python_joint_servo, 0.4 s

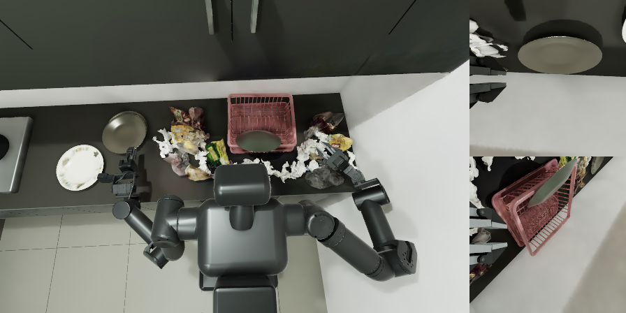R joints 67 -50 -41 -118 -24 -17 26, 334 -393 210, 80 49 -34, 59 -66 46, 22. L joints 20 7 52 -106 120 42 29, 365 517 145, 95 5 -30, 30 4 95, 12. Camera -28 18 1238, 30 -1 -95, -3 -100 0
right.servo_j([1.169, -0.866, -0.723, -2.068, -0.426, -0.288, 0.448])
right.gripper.move(0.022)
left.servo_j([0.357, 0.130, 0.907, -1.847, 2.090, 0.740, 0.498])
left.gripper.move(0.012)

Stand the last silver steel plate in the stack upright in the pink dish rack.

left.servo_j([0.417, 0.093, 0.717, -2.052, 2.216, 0.663, 0.541])
